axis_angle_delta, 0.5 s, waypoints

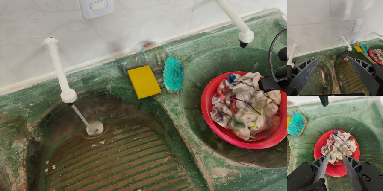R 351 -417 109, 37 -3 -93, -14 -99 -2, 34. L 357 288 335, 78 -25 -58, -29 -96 2, 83. Camera 114 36 729, 47 -19 -86, -37 -93 0

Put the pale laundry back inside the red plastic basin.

done
